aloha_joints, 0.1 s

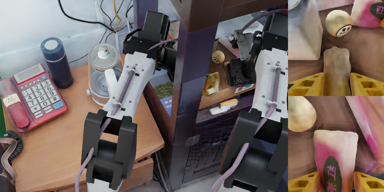R joints -40 98 89 -59 -13 -29, 327 -376 193, 43 -7 -90, -15 -99 0, 37. L joints -36 133 127 -47 40 40, 405 -272 189, 0 -79 -61, -100 -1 1, 28. Camera -98 55 916, 52 -19 -83, -34 -94 0
[-0.623, 2.329, 2.221, -0.814, 0.705, 0.695, 0.30, -0.703, 1.703, 1.551, -1.029, -0.221, -0.502, 0.39]

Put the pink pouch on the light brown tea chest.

[-0.626, 2.332, 2.215, -0.821, 0.693, 0.693, 0.45, -0.703, 1.698, 1.534, -1.028, -0.218, -0.494, 0.54]
